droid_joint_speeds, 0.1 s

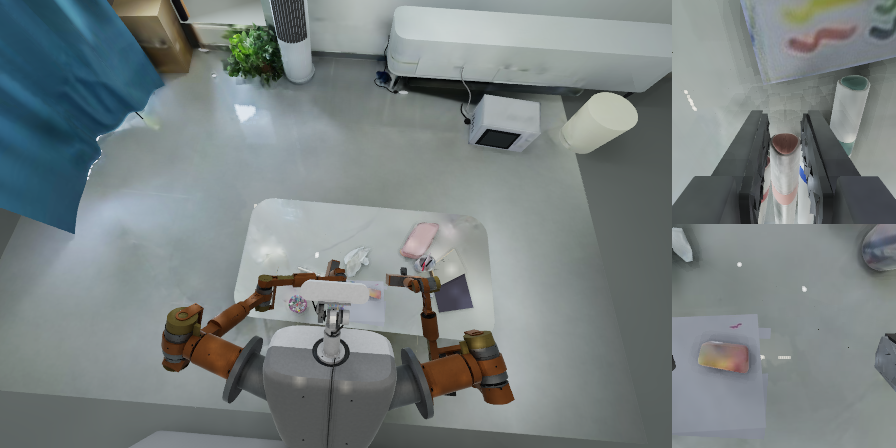R joints 142 -84 -87 -117 2 107 16, 324 -293 234, 27 0 -96, 0 -100 0, 84. L joints 4 99 -7 -47 -37 82 17, 324 63 30, 2 26 -97, -99 14 2, 12. Camera 77 -2 1591, 34 2 -94, 8 -100 1

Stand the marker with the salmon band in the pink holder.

[0.00, 0.00, 0.00, 0.00, 0.00, 0.00, 0.00, 0.00, 0.04, -0.57, -0.27, -1.45, 0.08, 0.50, -0.03, 1.00]
